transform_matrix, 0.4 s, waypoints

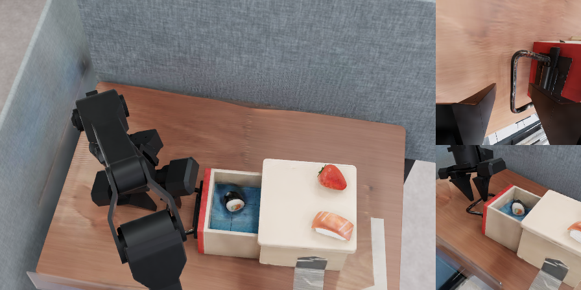R 313 122 43, -5 -44 -90, 6 -90 44, 45. Camera -189 -60 1107, 51 9 -86, 17 -98 0
matrix: 0.997 0.057 -0.050 0.313 0.029 -0.898 -0.439 0.122 -0.070 0.436 -0.897 0.043; gripper: 0.045

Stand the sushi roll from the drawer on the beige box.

matrix: 0.999 0.053 0.002 0.309 0.051 -0.959 -0.279 0.113 -0.013 0.279 -0.960 0.105; gripper: 0.044
